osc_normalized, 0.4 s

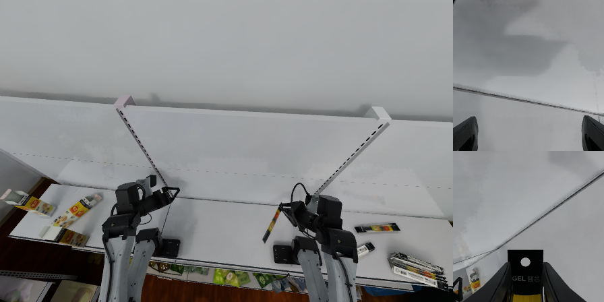R 138 -227 199, 58 51 -63, -39 -51 -77, 24. L 177 241 203, 69 -47 -54, 2 -74 67, 77. Camera -121 -12 882, 62 3 -78, 5 -100 0

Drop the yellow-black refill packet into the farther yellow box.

[-0.061, 0.294, 0.116, 0.155, -0.234, 0.367, 0.58, -0.090, -0.342, 0.052, -0.229, -0.035, -0.399, -0.58]
